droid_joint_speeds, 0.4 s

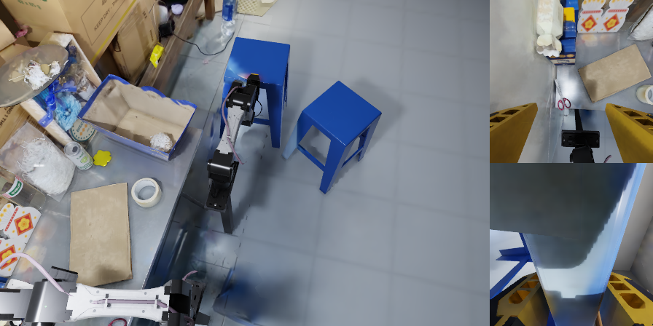R joints -90 174 90 81 -3 -91, 7 -836 -107, 5 -100 -6, 0 -6 100, 48. L joints 14 77 98 -84 6 12, 270 279 306, 46 1 -89, 2 -100 0, 94. Camera -197 234 1183, 10 -43 -90, -97 -23 0

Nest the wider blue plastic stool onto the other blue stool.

[0.00, -0.01, 0.00, -0.03, -0.01, 0.00, 0.95, 0.00, 0.00, 0.00, 0.00, 0.00, 0.00, 0.00]
